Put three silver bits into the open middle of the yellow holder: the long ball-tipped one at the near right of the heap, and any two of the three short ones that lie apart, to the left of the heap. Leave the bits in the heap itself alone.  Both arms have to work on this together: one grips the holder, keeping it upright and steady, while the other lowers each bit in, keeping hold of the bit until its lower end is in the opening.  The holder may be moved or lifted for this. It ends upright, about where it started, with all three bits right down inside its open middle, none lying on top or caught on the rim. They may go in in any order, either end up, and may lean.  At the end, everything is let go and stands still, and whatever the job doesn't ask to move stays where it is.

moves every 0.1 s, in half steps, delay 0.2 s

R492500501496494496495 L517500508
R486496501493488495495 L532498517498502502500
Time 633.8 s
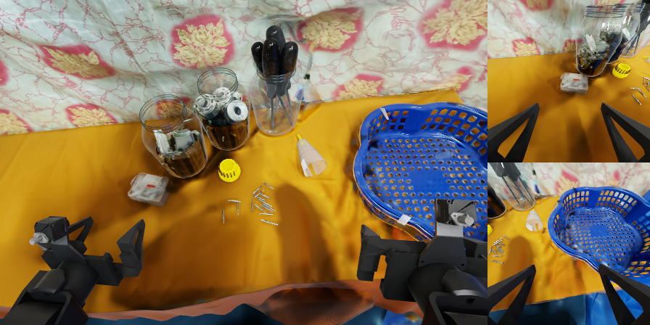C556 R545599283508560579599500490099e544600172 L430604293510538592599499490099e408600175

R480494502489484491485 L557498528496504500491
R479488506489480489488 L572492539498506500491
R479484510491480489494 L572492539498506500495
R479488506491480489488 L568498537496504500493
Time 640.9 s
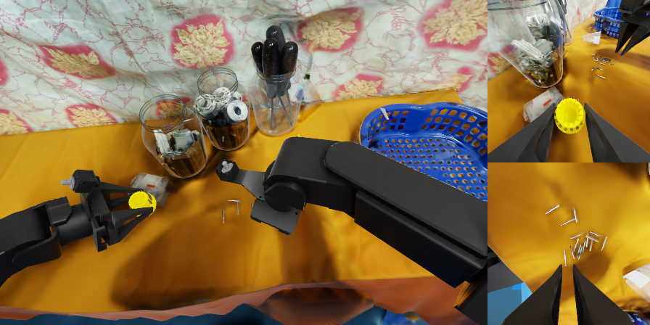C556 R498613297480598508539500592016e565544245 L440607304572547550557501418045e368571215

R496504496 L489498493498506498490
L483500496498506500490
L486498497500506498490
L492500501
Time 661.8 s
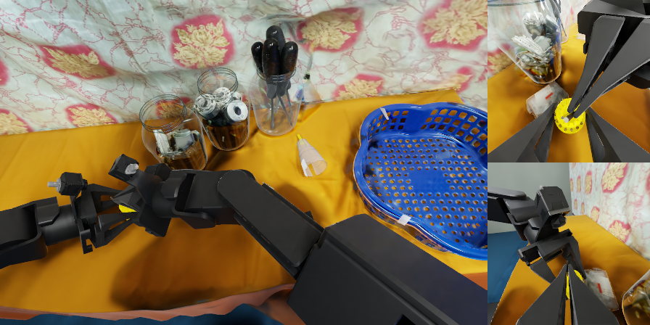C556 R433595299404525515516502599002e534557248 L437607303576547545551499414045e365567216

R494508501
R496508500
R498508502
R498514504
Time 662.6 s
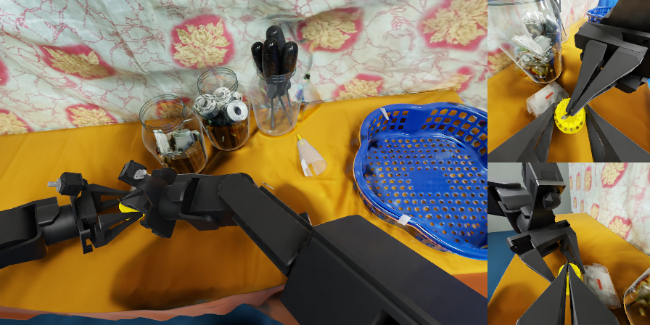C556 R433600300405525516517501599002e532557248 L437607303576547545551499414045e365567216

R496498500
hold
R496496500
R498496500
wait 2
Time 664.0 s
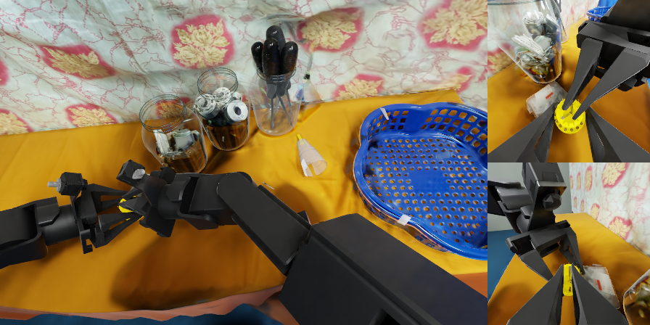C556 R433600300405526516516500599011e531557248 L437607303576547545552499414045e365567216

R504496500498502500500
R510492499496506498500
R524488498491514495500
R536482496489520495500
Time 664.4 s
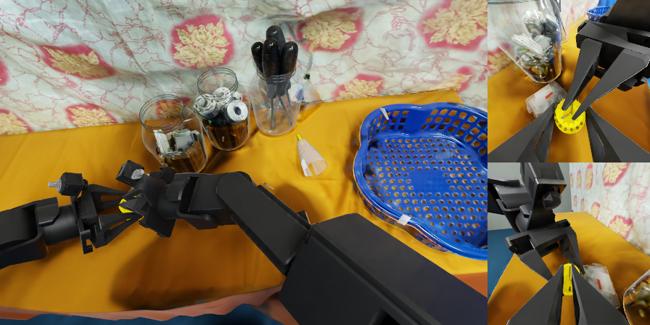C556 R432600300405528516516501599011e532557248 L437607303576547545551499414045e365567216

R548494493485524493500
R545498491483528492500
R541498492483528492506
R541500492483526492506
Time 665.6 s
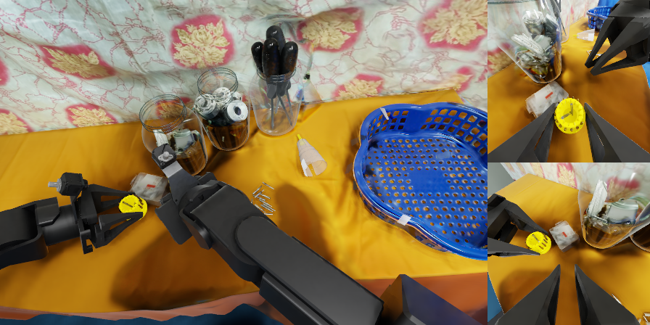C556 R456604303440565548572516568022e548569236 L437607303576547545551499414045e365567216

R542518496481530490500
R538512500483528488500
R532510501485528489500
R532512501487528489500
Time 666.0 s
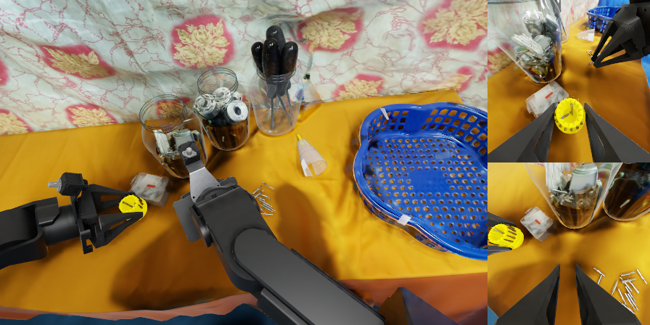C556 R467608303461577550587514547023e548572234 L437607303576547545551499414045e365567216

R536516500485528487500
R536520500482526486500
R522512504491516491500
R521512506493514493500
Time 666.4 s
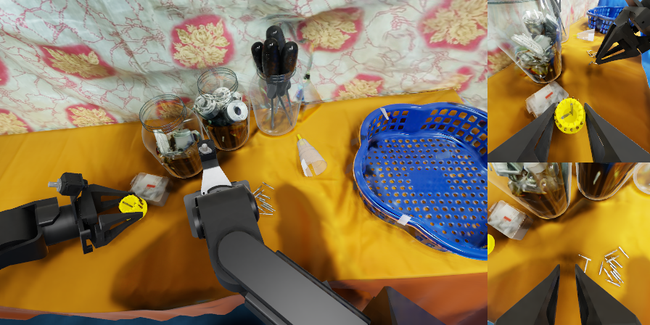C556 R475611303478586547596510526023e545572234 L437607303576547545551499414045e365567216

R524520500489516491500
R522520502491516489500
R512512503495510492500
R506512499496506496500
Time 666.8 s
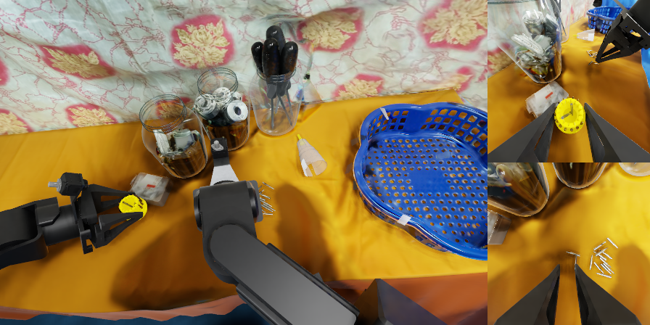C556 R479613304489590543599506514023e543571236 L437607303576547545551499414045e365567216

R510516499496506496500
R512518501495508494500
R512518499495508494500
R504516500495504494500
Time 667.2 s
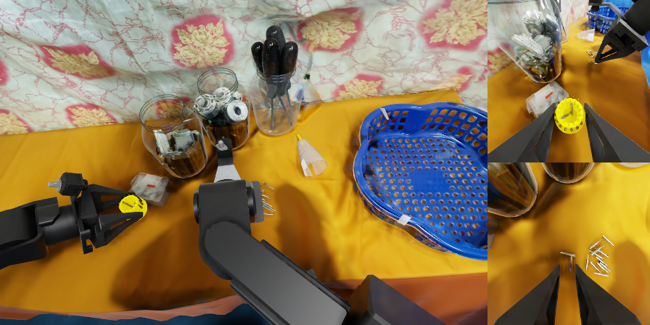C556 R481615304493591541600504508023e541571237 L437607303576547545551499414045e365567216

R504516500
R504510502
R504506498
R502506498
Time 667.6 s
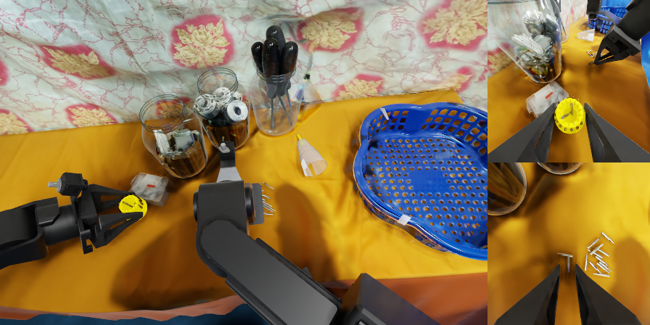C556 R482618304496592538600502506023e540571237 L437607303576547545551499414045e365567216

R502504500
R502504498
R502504498
R502504498
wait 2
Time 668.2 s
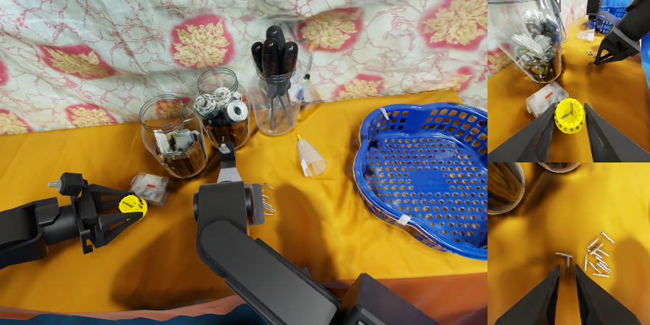C556 R482618304497592538600501506023e540571237 L437607303576547545551499414045e365567216

hold
R502506504
R503510508
R503512508
R499508506
R496506502
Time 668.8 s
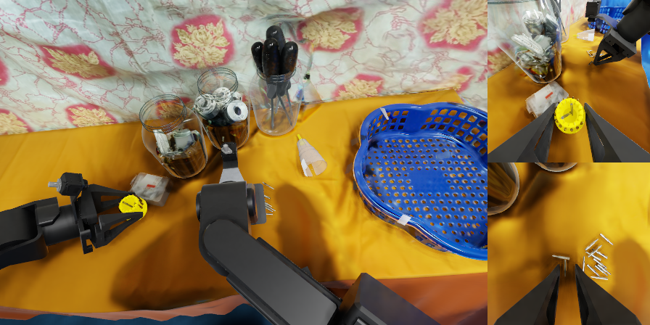C556 R483620305498592539600500505023e540571237 L437607303576547545551499414045e365567216

R498508498
R498508498
R498508498
R500510498
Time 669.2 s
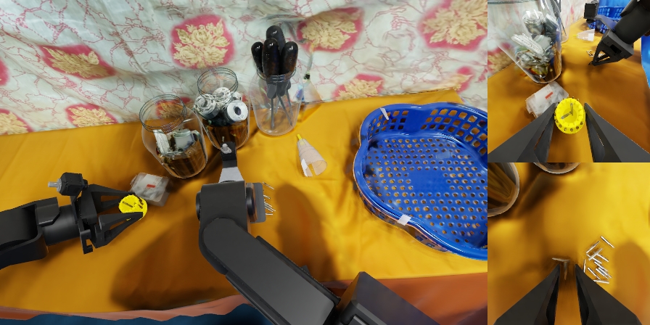C556 R483620306498592540600499506023e539571237 L437607303576547545551499414045e365567216

R500510498
R500510496
R500510496
R500510496
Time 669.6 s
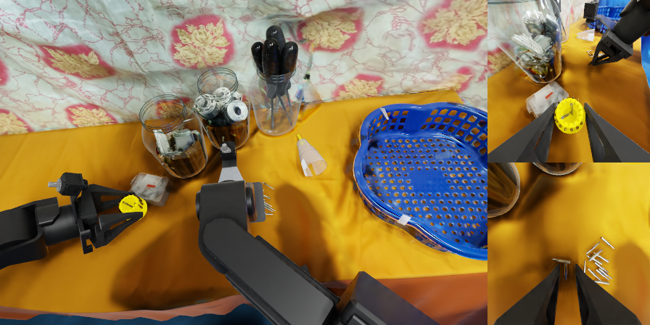C556 R483620306498592540600499506023e539570237 L437607303576547545551499414045e365567216

R500510496
R500510496
R500510496
R500510496
R500508496496500502476
R500506496496502502476
R500506496496502502490
R498504496
R500498496498498502500
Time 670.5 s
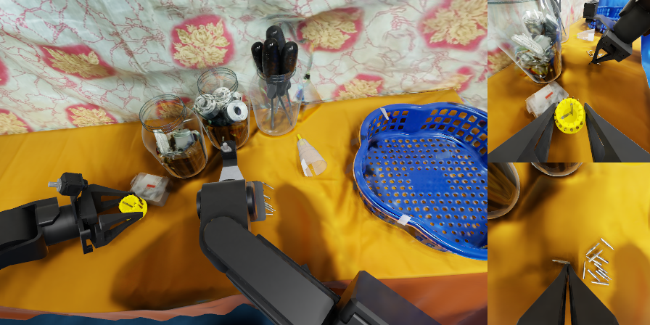C556 R483620306498592540600499506002e539570237 L437607303576547545551499414045e365567216

R500492496500496504500
R494480497505490510498
R490468497509484511498
R488462497514480515498
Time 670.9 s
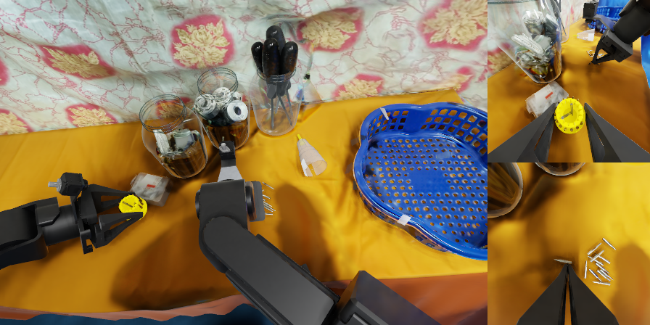C556 R481619306496592540600501509002e540570237 L437607303576547545551499414045e365567216

R478460496518476518498
R469464493518472520498
R463468490518472520498
R467468493518474518498
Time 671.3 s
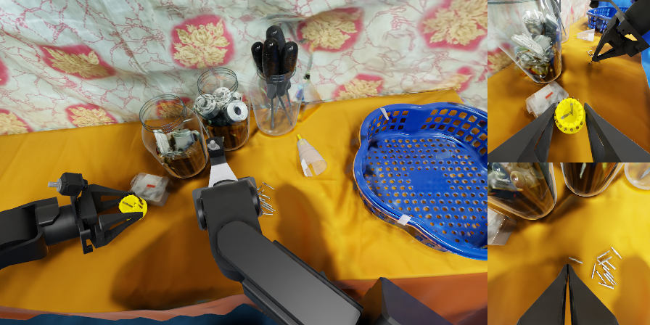C556 R474613305476585547595510530002e545571235 L437607303576547545551499414045e365567216

R465468493516472518498
R467468495518474518498
R470470497518474518498
R469474493518474518498
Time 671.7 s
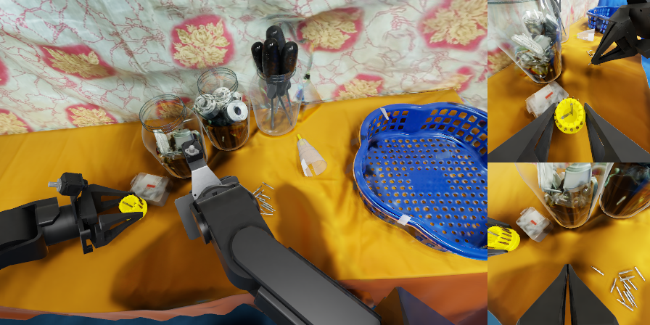C556 R465607304456574551585516551002e548572233 L437607303576547545551499414045e365567216

R474476497518476516498
R472480497516474516498
R474484501516474515498
R476484504518476514498
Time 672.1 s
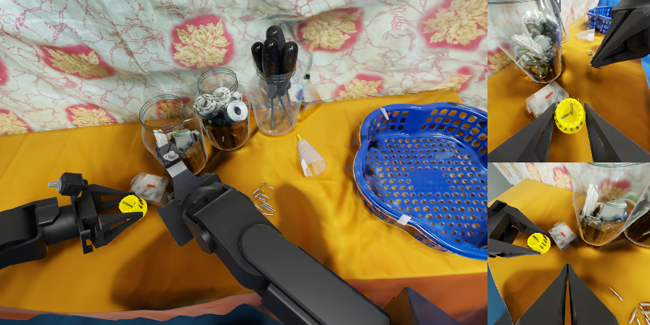C556 R455601302437560549570518569002e549572233 L437607303576547545551499414045e365567216

R473480507520474514498e495488513
R470484501517474512498
R466484505518476514498
R458474506520474514498
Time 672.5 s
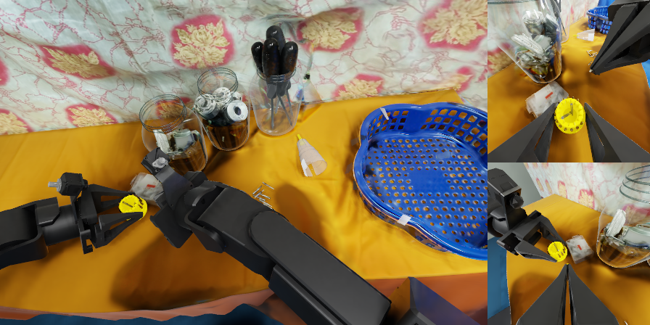C556 R448598300421545541552516584002e549570235 L437607303576547545551499414045e365567216

R458478504519472512498
R460488502517472512498
R462498504515476511498
R469508509513482507498
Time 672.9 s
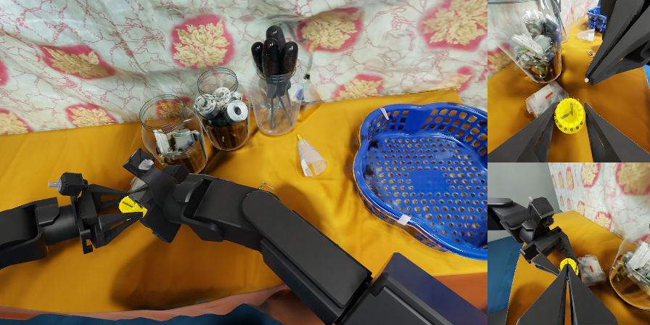C556 R439592299408528528531509595002e543566240 L437607303576547545551499414045e365567216

R471514509511484505498
R487512509504492502498
R495512511502498498498
R496508504
